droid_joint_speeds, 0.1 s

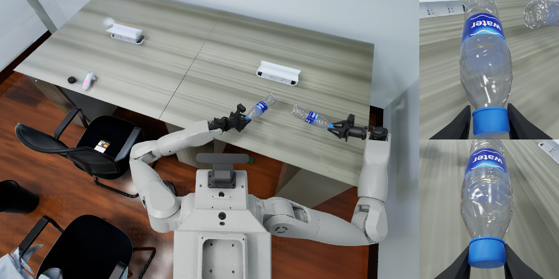R joints 24 -71 -37 84 -45 -13 82, 492 -593 111, 47 77 -43, 86 -51 1, 31. L joints 58 33 -65 -118 89 36 -30, 536 -144 116, 50 -77 -40, -79 -60 15, 36. Camera -151 24 1142, 47 3 -88, 3 -100 -2

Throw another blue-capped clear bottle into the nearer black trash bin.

[0.19, -0.08, -0.08, 0.00, -0.08, 0.04, -0.04, 1.00, -0.04, 0.35, 0.02, -0.11, -0.23, -0.03, 0.55, 1.00]
